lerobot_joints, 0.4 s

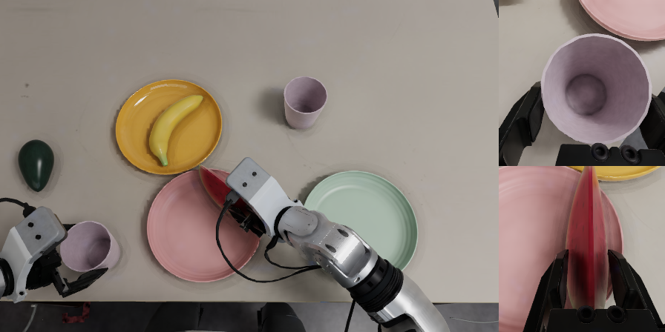R joints -27 -38 36 -24 49 55 2, 278 -13 44, 44 62 -65, 81 -59 -1, 34. L joints 42 63 28 -30 -33 26 -51, 180 211 62, 43 -55 -72, -78 -63 1, 74. Camera 89 -42 685, 37 2 -93, 6 -100 0
{"right_j1.pos": -27.0, "right_j2.pos": -38.1, "right_j3.pos": 36.4, "right_j4.pos": -23.8, "right_j5.pos": 49.2, "right_j6.pos": 55.3, "right_j7.pos": 1.8, "right_grip.pos": 41, "left_j1.pos": 42.3, "left_j2.pos": 63.5, "left_j3.pos": 27.6, "left_j4.pos": -29.8, "left_j5.pos": -33.3, "left_j6.pos": 26.1, "left_j7.pos": -51.3, "left_grip.pos": 90}

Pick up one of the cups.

{"right_j1.pos": -24.4, "right_j2.pos": -45.5, "right_j3.pos": 26.4, "right_j4.pos": -34.7, "right_j5.pos": 59.6, "right_j6.pos": 62.4, "right_j7.pos": 0.0, "right_grip.pos": 52, "left_j1.pos": 41.4, "left_j2.pos": 63.7, "left_j3.pos": 38.2, "left_j4.pos": -31.2, "left_j5.pos": -45.8, "left_j6.pos": 32.5, "left_j7.pos": -56.7, "left_grip.pos": 71}
